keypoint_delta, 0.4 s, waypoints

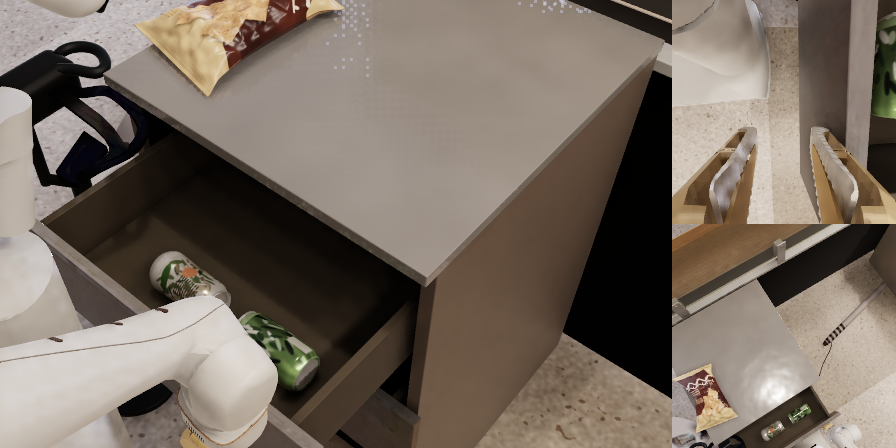R -138 917 492, -10 96 24, 67 -11 74, 47. Camera 758, 0 74 68, 100 0 0

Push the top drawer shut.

R546503563515504509520491514
